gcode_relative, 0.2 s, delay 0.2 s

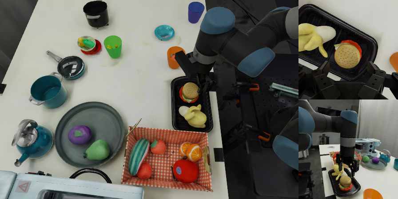R 353 -142 105, 0 0 -100, 50 -87 0, 76. Camera 499 274 750, 2 -46 -89, -100 -7 1

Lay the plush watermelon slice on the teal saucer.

G91 G1 X7.6 Y7.2 Z0.5 A0.5 B-1.4 C1.8 S75.9
